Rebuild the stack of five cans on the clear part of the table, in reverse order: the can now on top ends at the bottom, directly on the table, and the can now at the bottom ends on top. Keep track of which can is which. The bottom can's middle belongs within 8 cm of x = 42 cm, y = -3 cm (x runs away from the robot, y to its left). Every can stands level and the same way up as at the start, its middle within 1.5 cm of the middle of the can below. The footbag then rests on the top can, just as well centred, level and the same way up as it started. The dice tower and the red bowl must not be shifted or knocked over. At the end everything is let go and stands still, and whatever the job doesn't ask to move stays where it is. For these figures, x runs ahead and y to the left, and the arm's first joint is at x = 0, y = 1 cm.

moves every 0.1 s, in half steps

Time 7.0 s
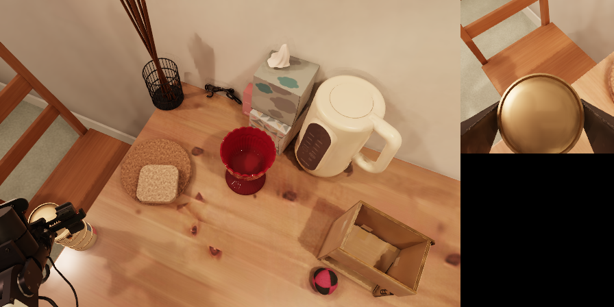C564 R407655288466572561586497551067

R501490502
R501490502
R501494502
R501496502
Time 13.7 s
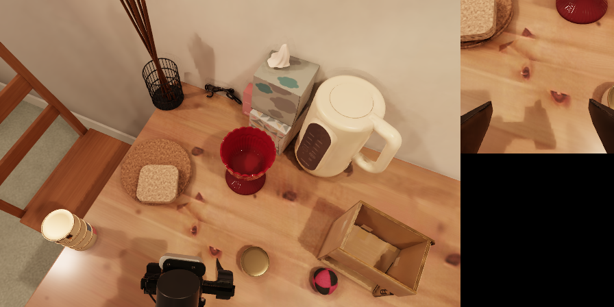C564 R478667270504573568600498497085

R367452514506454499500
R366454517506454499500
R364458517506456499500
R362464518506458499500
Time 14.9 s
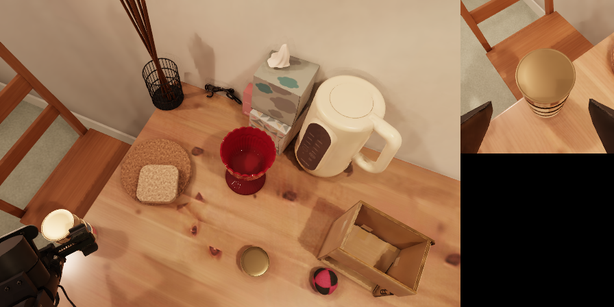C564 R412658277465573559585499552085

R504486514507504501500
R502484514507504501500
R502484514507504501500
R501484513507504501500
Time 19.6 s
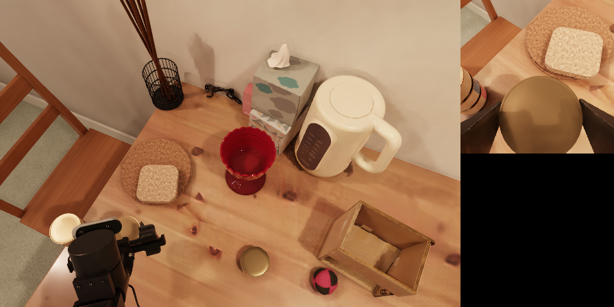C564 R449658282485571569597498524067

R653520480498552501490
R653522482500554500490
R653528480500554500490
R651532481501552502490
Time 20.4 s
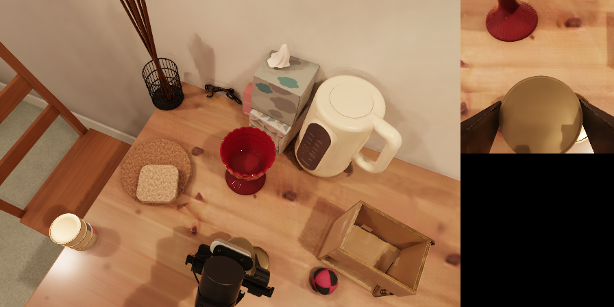C564 R506671275528571565593497464067

R574560490501508502490
R538556497
R509544500
R501534502
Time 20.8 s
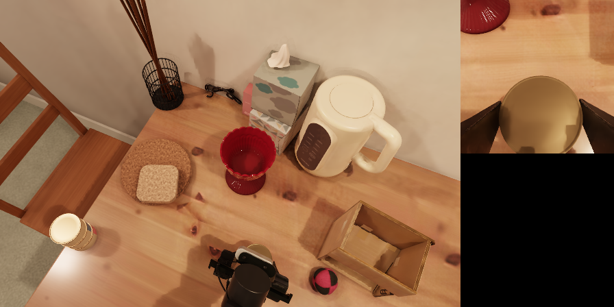C564 R514680274529571564592497462067

R498520501
R497512499
R497506497
R497508497
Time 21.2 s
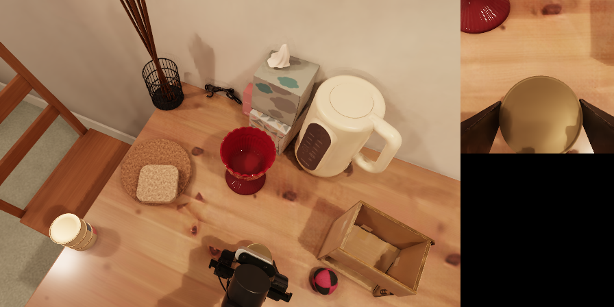C564 R514681274529570565592497462067

R496508495
R497506497
R499504498
hold
hold
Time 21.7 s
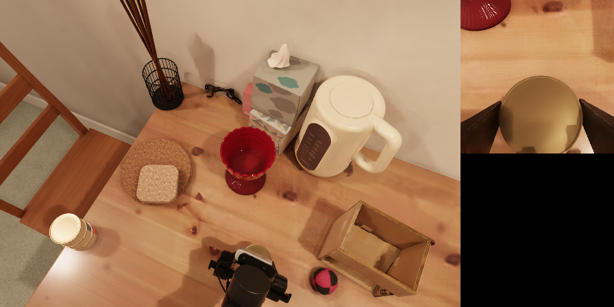C564 R514682274528571565593498462067

R499502498498500501519
R499504498498500501519
R497482493498500501514
R493458488
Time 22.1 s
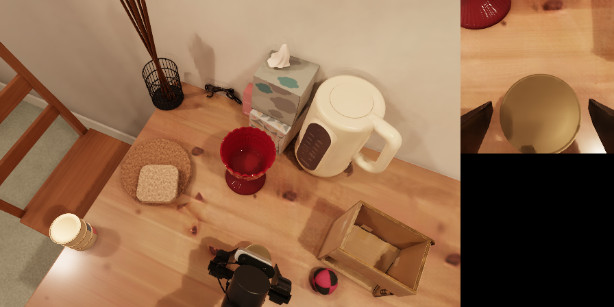C564 R513680273528571564593498462085

R478436485500494500500
R466434482500492500500
R428442485498484501500
R400450491496478500500
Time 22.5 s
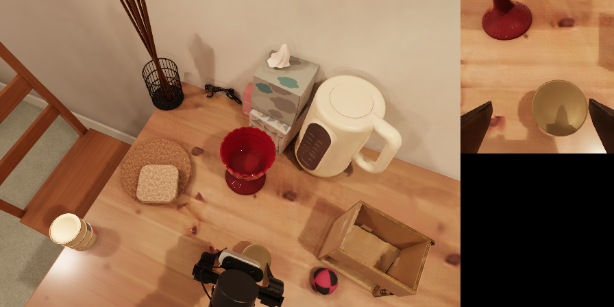C564 R504667271523570568595498470085

R378462496496470500500
R370470497498466501500
R363480500498460501500
R361486501498456501500
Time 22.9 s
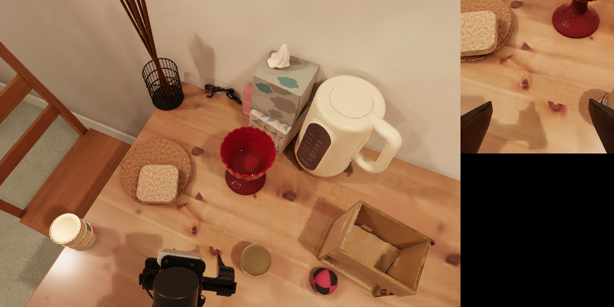C564 R479662272505571571600498495085

R360492504498454501500
R357494507500452500500
R356500510500452500500
R359504511500454500500
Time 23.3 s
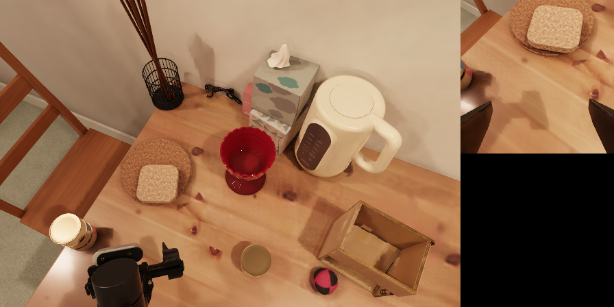C564 R451662274483571568596498527085

R360506513500460500500
R358508514500464500500
R367508514502474499500
R373506514502480499500
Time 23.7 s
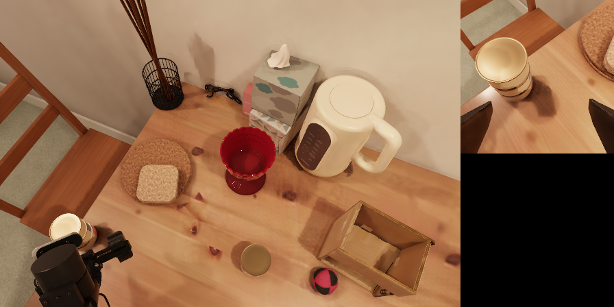C564 R424664277467571562587498549085

R404504511500492500500
R431502508
R470500506
R492500501
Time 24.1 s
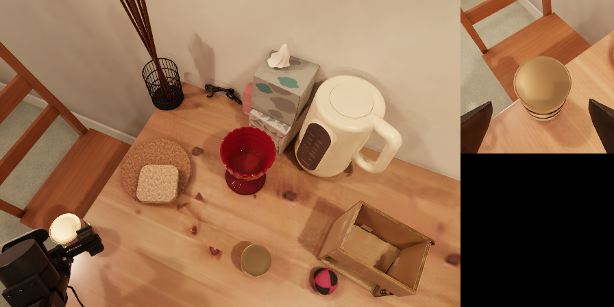C564 R412664278465571561586498551085

hold
hold
hold
R495514513
R487524525
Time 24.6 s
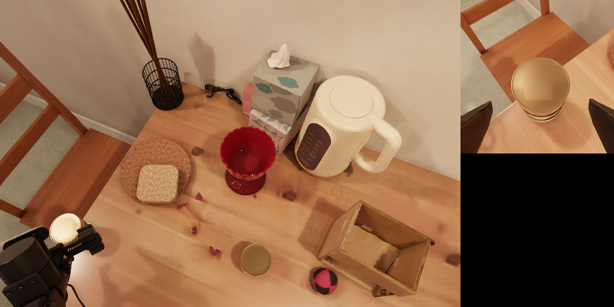C564 R412666279466572561586498550085

R481536537
R477540543
R480534535
R485524526
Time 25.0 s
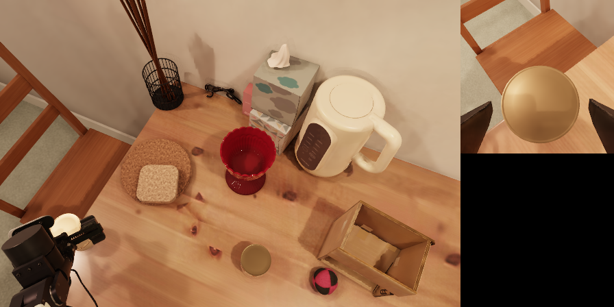C564 R408673286466572561586498550085

R490510517503500501493
R494506511503500501493
R498504505502500499470
R499502503502500499473
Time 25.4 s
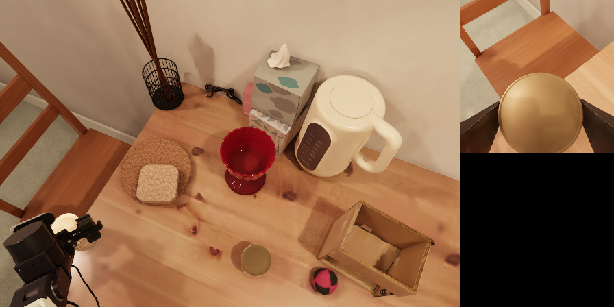C564 R407675287466571561586498550067

R499500503500500500485
R499500503500500500486
R499502503500500500486
R501490502
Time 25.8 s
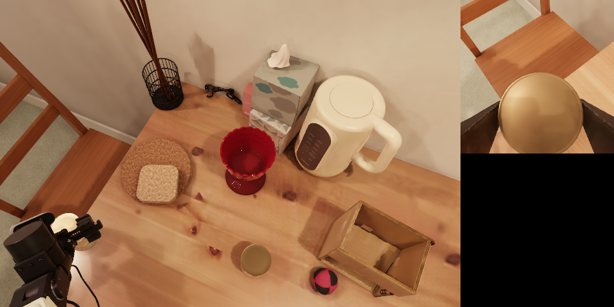C564 R407675288466572561586498550067

R501478502
R500472500
R499466503
R499474503
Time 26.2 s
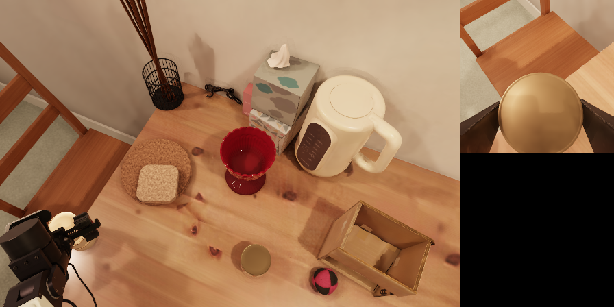C564 R407671287466572560586498550067

R499484503
R501490502
R499490503
R499490503
R499490503
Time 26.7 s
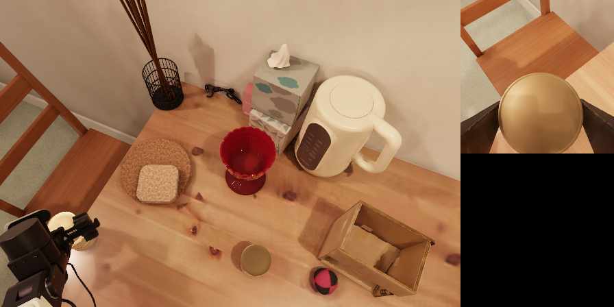C564 R407671287466572560586498550067

R499490503
R499492503
R499496503
hold
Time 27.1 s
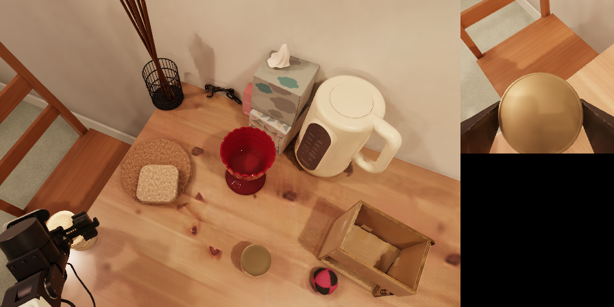C564 R407670288466572561586498550067

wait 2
R527496497
R551494493
R592488486500508500490
R623486482500516500490
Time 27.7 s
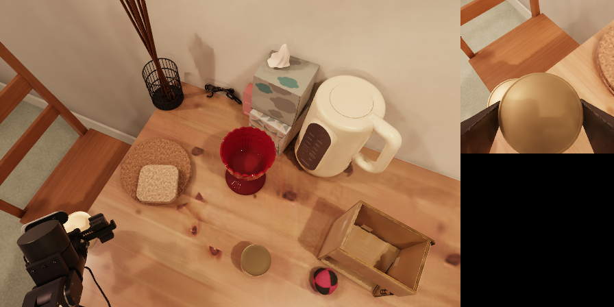C564 R421667286469571563589498546067

R642482480500528500490
R641482478498534501490
R645486477497542499490
R648492475496548500490
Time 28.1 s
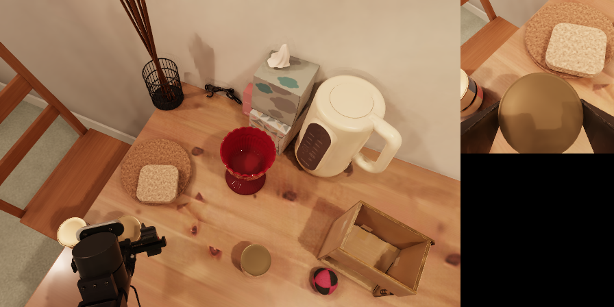C564 R449662283485570570597497523067

R653500475496554500490
R655504475496556502490
R652508474498552501490
R650510474498550501490
